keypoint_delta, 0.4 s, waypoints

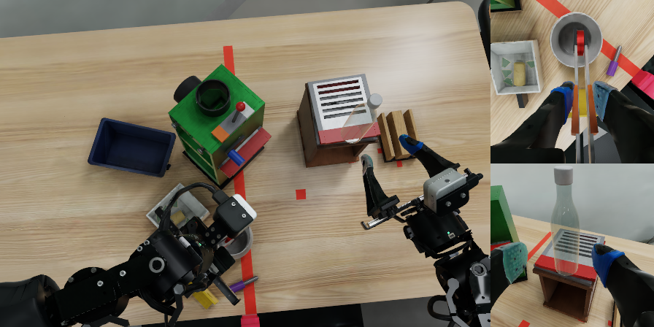R 199 582 182, -44 8 89, 90 -1 44, 56. L -48 672 49, 20 96 17, 67 -1 -74, 16. Camera 813, 0 96 26, 100 0 0

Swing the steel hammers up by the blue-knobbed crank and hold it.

R500500500496500498504500502 L499518498488501509510501485
